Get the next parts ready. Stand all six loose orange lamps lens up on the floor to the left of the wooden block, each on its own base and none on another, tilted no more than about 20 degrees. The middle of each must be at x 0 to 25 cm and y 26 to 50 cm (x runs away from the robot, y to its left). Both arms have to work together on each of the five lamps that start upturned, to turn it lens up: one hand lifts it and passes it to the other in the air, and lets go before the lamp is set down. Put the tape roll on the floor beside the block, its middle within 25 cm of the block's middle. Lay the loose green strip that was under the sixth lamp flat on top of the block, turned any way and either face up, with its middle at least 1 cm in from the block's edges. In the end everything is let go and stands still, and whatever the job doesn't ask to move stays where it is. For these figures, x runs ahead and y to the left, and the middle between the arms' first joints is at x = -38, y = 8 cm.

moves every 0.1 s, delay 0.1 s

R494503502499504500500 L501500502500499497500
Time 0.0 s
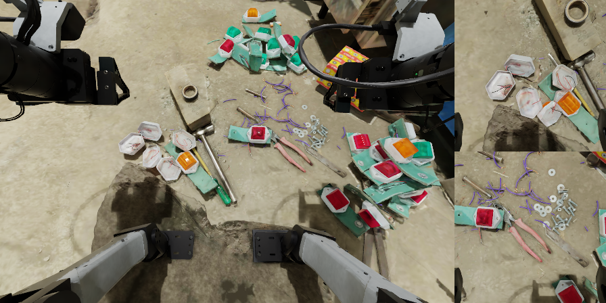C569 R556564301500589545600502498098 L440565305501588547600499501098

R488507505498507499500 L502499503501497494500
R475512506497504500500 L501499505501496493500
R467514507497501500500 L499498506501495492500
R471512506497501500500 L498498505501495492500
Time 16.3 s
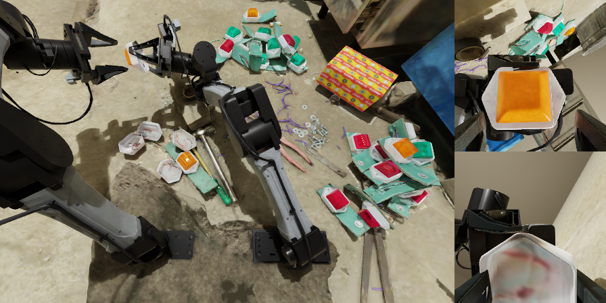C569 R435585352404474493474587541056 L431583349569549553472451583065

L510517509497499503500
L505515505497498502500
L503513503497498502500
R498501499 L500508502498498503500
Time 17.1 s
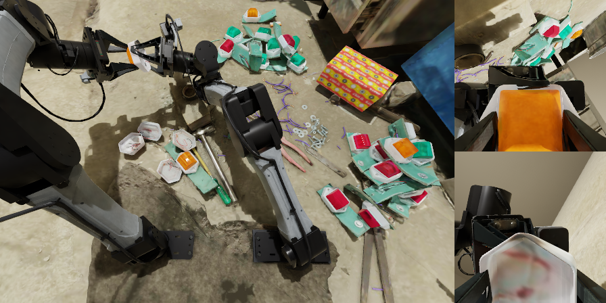C569 R436585353404474493474587541056 L436588352569551551474452584044

R498500500 L499503499499499501460
R498500499 L499503499499499501460
R498501500 L500503499499499501460
R498501500499500500526 L499503499
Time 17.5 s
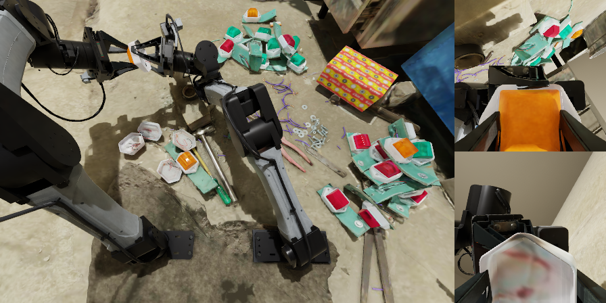C569 R436585353404474493474587541056 L436588352569551551474452584042

R498500500499500500526 L499503499
R498500500499500500523 L500503499
R498501500 L499503499
R498500500 L499503499
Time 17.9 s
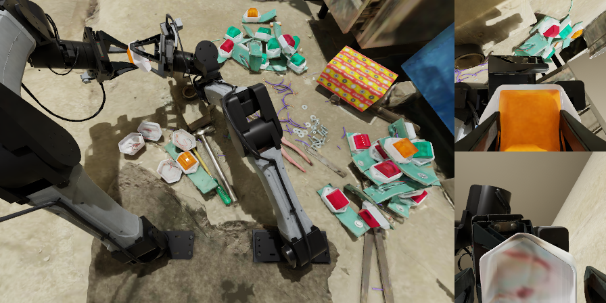C569 R436585353404474493474587541081 L436588352569551551474452584042

R498500499 L499503499
R505499496501499501500 L493506497499500506490
R513498492503497501500 L486509495500501510490
R521507496503498499500 L481512498502503517490
R524517501503500497500 L478512504505505522490
R526518507502502494500 L476513508507506526490
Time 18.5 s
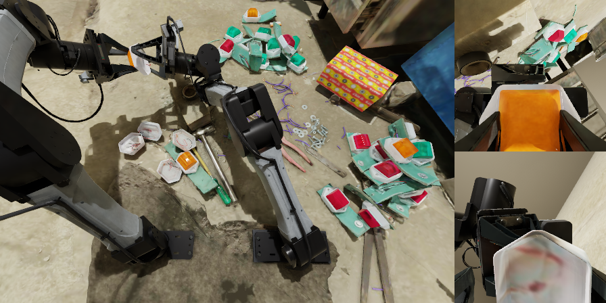C569 R438587351404474491473587542081 L435590352567556549480450584042

R523515509502503493500 L476515510508507527490
R516508504506503492500 L478517511508508528490
R511498500510503492500 L478519513508508528490
R508489497514504492500 L478520516508509529490
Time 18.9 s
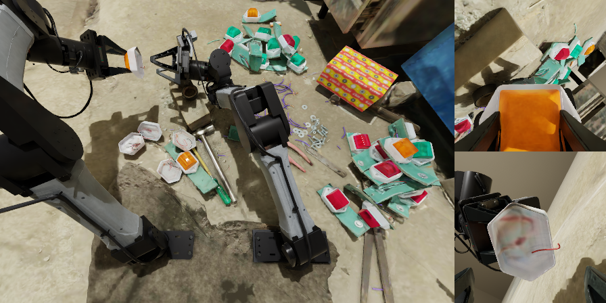C569 R445596355402482495481589541081 L430594354557566549497442582042

R506490497515504491500 L478519518509510529490
R506494498516505490500 L475518521510510531490
R506497499517506490500 L473518522510510532490
R506500498517506488500 L471518524510510532490
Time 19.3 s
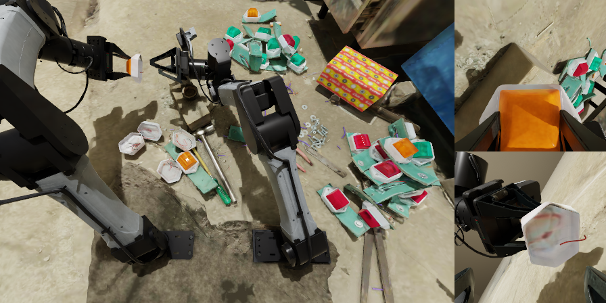C569 R446597354400491496491585551081 L426601357546575547519440577042

R506501497517506487500 L470517526511510533490
R507502497518506486500 L470517527511510533490
R507503495518506485500 L469516528511510533490
R507506493518505483500 L469516528510510533490
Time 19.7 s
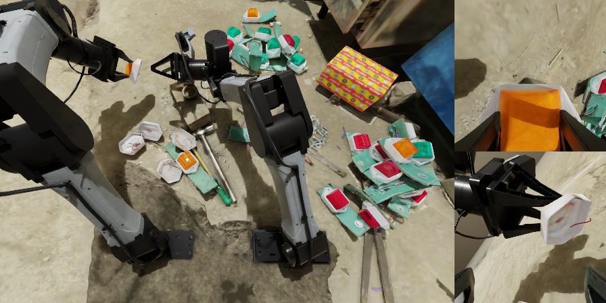C569 R447599353400504500503578563081 L421607363531581549543442569042

R508509491518505482500 L469518528509509533490
R510510489518504481500 L468517528509509533490
R510511487518503480500 L468515529509509533490
R510510485517501479500 L469516528509509533490
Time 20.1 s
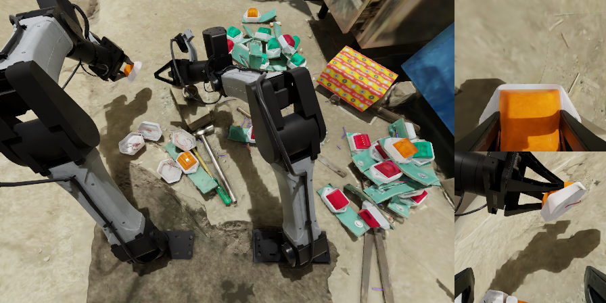C569 R449603353402520508519565573081 L415613369515584552564451559042

R509509482517499479500 L469516528509509533490
R510507481516497479500 L470515527508509532490
R510505480515497479500 L470513529509509533490
R510501482514496481500 L471510529509509533490
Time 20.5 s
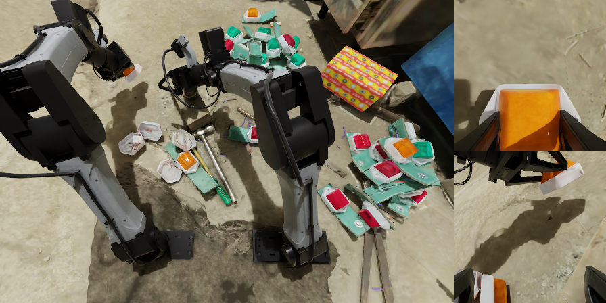C569 R452608350408538512531549581081 L410619376501583556581466549042

R509497484514496483500 L472509528509509533490
R507494487510497489500 L477503522508506525490
R504489490509497492500 L479502521507505523490
R502485491507498495500 L481501520507505522490
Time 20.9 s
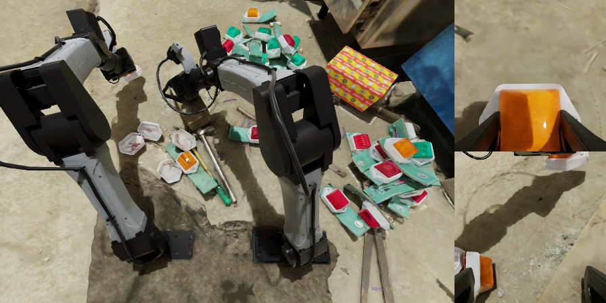C569 R453611347414550514535537586081 L407624381490579560590482539042

R501483491506498496500 L483500519507504520490
R500481491505498498500 L487503513505502515490
R500480492504498500500 L489503509504500511490
R499480493504498500500 L490503506503499508490
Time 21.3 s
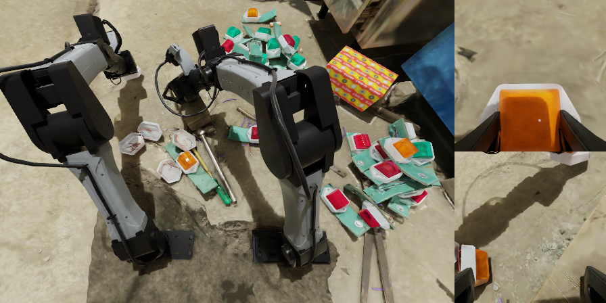C569 R454612346417554515536532588081 L405627384483576563595494532042

R499479493504498501500 L490504505503499506490
R499479493504498501500 L491506505502498506490
R499478493504498501500 L492507504502498505490
R498478493504498501500 L492505504502498505490
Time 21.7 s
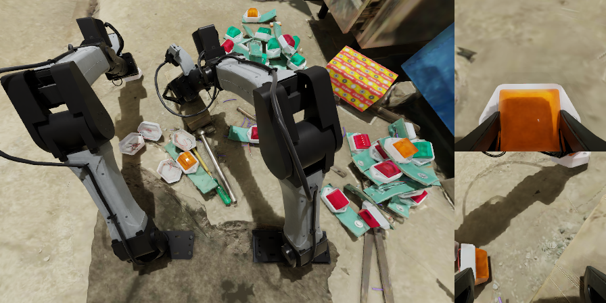C569 R454612346417554515536531588081 L404629384482576563595496531041

R498479493504498501500 L492502504502498505490
R498479494503498502500 L491498505503498505490
R498478494503498502500 L491497505503498505490
R499478494503498502500 L492497505503498505490
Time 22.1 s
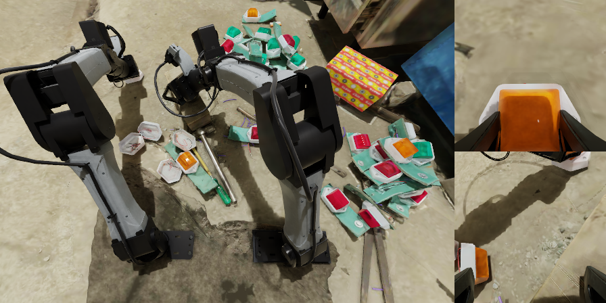C569 R454612346418555515536531588081 L404631384482576562595497531041

R499478494503498502500 L491497505503498505490
R498478494503498502500 L491497505503498505490
R499478494503498502500 L492497505503498505490
R499478494503498502500 L491497505503498505490
R498478494503498502500 L491496505503498505490
R499478494503498502500 L491497505503498505490
R498478494503498502500 L492497505503498505490
R499478494503498502500 L492497505504498505490
R499478494503498502500 L491497505504498505490
R498478494503498502500 L491497505503498505490
R498478494503498502500 L491495506503498505490
R499478494504498502500 L491495506504498505490
R499478494503498502500 L491495506504498505490
R499478494503498502500 L491494506504498505490
R498478494503498502500 L491494506504497505490
R499478494503498502500 L491495506504498505490
R498478494503498502500 L491495506504497505490
R498478494503498502500 L491494506504498505490
R499478494503498502500 L492495506503498504490
R499478494503498502500 L492495505503498504490
R499478494503498502500 L492495506503498504490
R499478494503498502500 L492494506503498504490
R498478494503498502500 L491494506503498504490
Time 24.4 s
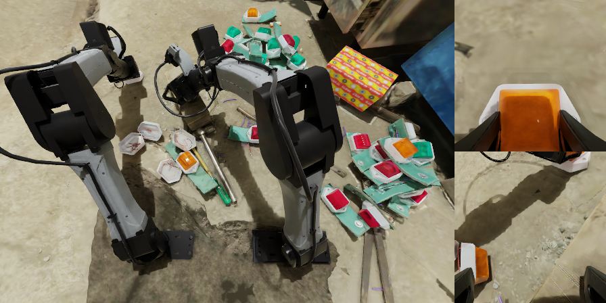C569 R454611346418555515536531588081 L404631384482576562595497531041

R498480495504498502500 L492494506504498505490
R498486496503499502500 L492494506504498504490
R503502496504499494500 L491500507504498505490
R509513496507500486500 L491507507505498505490
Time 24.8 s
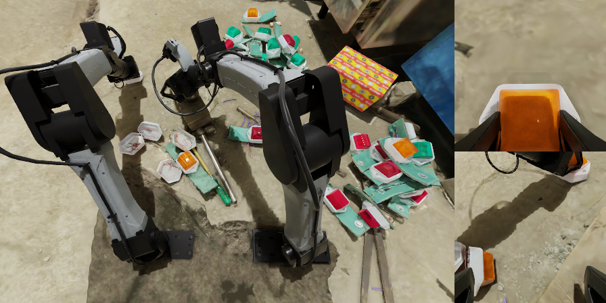C569 R454607345417554516536528589081 L404631384482576562595497531041

R511516494509500482500 L491510506504498505490
R510512492510499481500 L492513504502498504490
R509509490510499480500 L493512502501498504524
R509509489511498479500 L493512501500498503524
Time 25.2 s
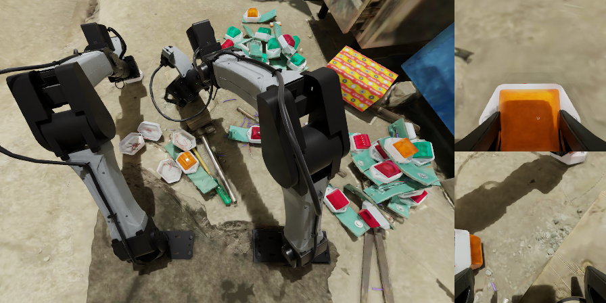C569 R456611344426564519538516591081 L404631385482574564595497531042

R507510488511499477500 L502509496499501501521
R506511488511499476500 L510501492499505498500
R504512486511500476500 L500490483499505496500
R503513485510501476500 L490482473498506495500
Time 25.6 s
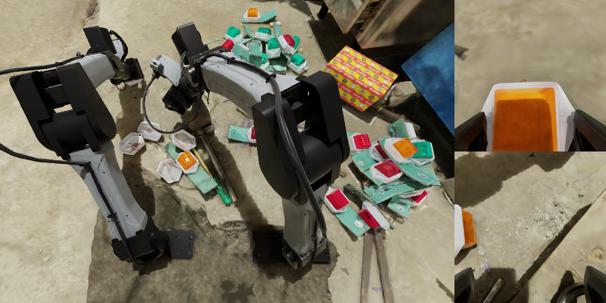C569 R456614339440577524537499593081 L405634385484575564596496529063

R504509489508502481500 L486478476499504496500
R503508488508502482500 L475472473501502495500
R501508486508503481500 L469466474504502495500
R499507485508502482500 L470465475505502496500
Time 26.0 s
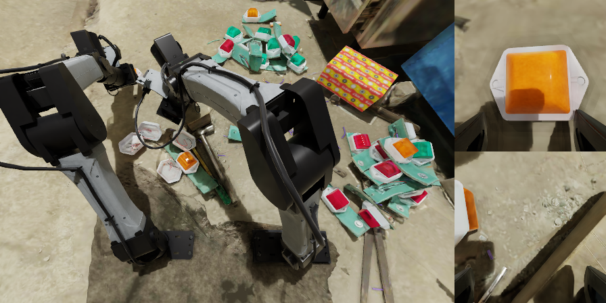C569 R454617334456585530534485593081 L403634377493579561596489525063

R496507481508502482500 L467463475506502496500
R495506482509502481500 L467465474507503495500
R496507484509503482500 L470468475507503495500
R494508483510503482500 L468469473508502494500
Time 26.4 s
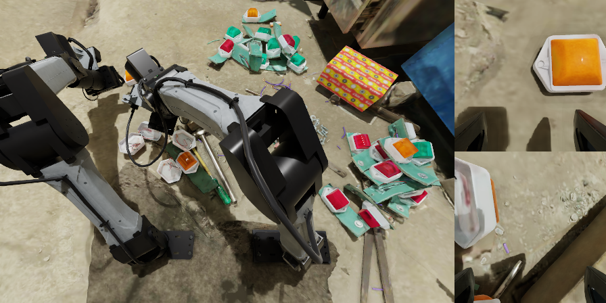C569 R450618327469588536528473592081 L393629368501579562595480525063

R494513483510503482500 L469469473508502494500
R497516485508503483500 L473470476508502495500
R495519488506503486500 L474471480508501498500
R496520491504503488500 L477470486507500501500
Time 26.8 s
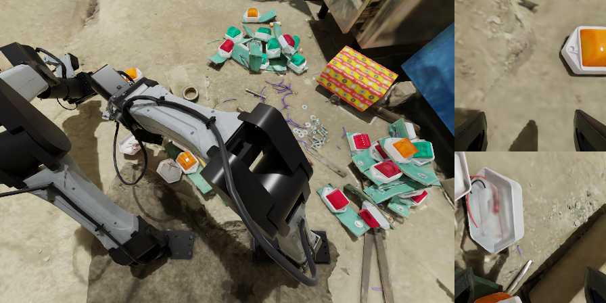C569 R445617320480587544521460589081 L383628359508576564592469525063

R496519493503503490500 L479470491507500503500
R496517494503502492500 L480469493507499504500
R498517494502502493500 L479469495507499505500
R499516496501502494500 L480469497507499506500
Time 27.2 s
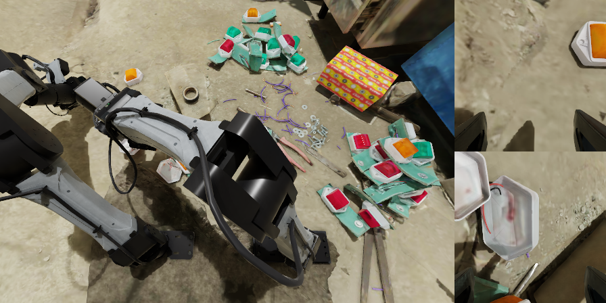C569 R441618316484587548517455588081 L379627355511575565590465525063

R498517499501502495500 L481469498507499506500
R497517500500502496500 L483470499507499506500
R496518500500502496500 L483471499506498506500
R495517499500501497500 L482472499506498506500
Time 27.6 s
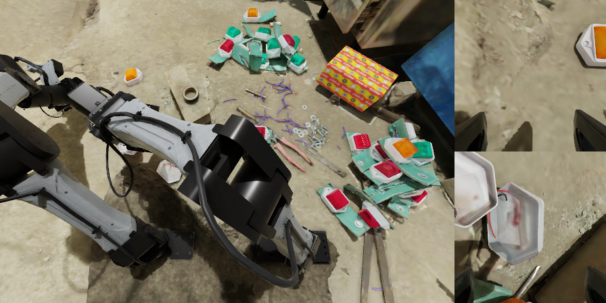C569 R439618316485586549516453587081 L377626354511575566590464526063

R496517499500501497500 L482472499506498507500
R499517499500502496500 L484472500506499507500
R500516501500502496500 L486473501506499506500
R501516501500502496500 L488473502506499506500
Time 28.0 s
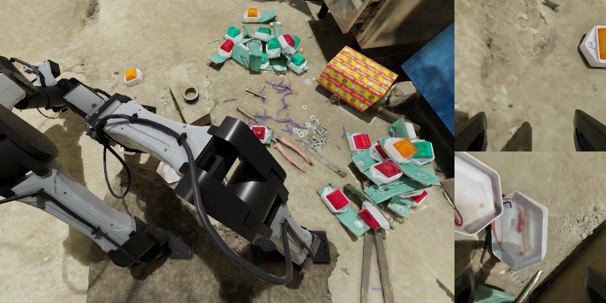C569 R437618315485586549515453587081 L375626353510574566590464527063

R503516501500502496500 L488473502506499506500
R503516501499502496500 L488474502505499507500
R503517500499502496500 L488474502505499507500
R503516500499502496500 L487473502505499507500
R503517500499502496500 L487473502505499507500
R503517500499502496500 L487474502505499507500
R503517500499502497500 L488475502505499506500
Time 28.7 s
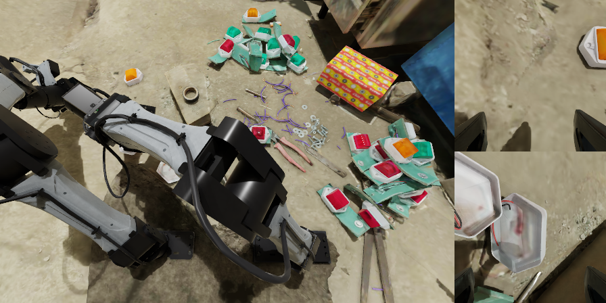C569 R437618315485586549515453587081 L375626353510574566590464526063

R503517500499502496500 L488475502505499506500
R503517500499502496500 L488475502505499506500
R503517500499502497500 L488475502505499507500
R503517501499502497500 L488476501505499506500
R503517500499502497500 L488476502505499506500
R503517500499502497500 L488476502505499506500
R503517500499502496500 L488476501505499506500
R503517500499502496500 L488476502505499507500
R503517501499502497500 L488476501505499506500
R503517500499502497500 L488476502505499506500
R503517500499502497500 L488476502505499506500
R503517500499502496500 L488476501505499507500
R503517500499502497500 L488476502505499507500
R503517500499502497500 L488476502505499506500
R503517500499502497500 L488476502505499506500
R496516505502500501500 L492476500504498503500
R489515509505498505500 L496477498503497500500
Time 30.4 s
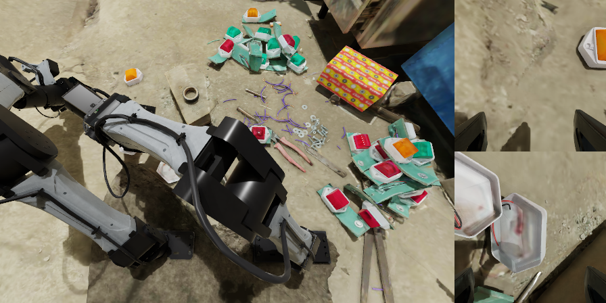C569 R437618315484585549516453587081 L375625353510574566590464526063

R490523510507497508500 L499475498503496497500
R493528511509497510500 L501473498503495496500
R500529510507498507500 L503471499503495495500
R501521510506498507500 L504468499503495495500
